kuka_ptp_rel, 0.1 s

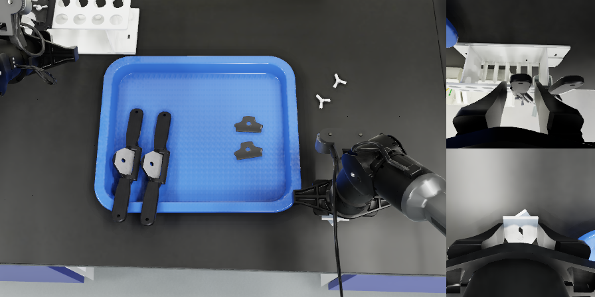R joints 30 93 -45 2 50 29, 211 -184 14, 0 0 -100, 1 100 0, 44. L joints 1 101 -62 -6 16 4, 458 310 107, 73 -3 -68, 1 100 -3, 38. Camera -3 0 846, 35 0 -94, 1 -100 0

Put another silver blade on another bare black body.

R: PTP_REL {A1 0.22, A2 -1.25, A3 -1.15, A4 0.02, A5 1.93, A6 -0.47}
R: GRIP(39.9)
L: GRIP(38.8)
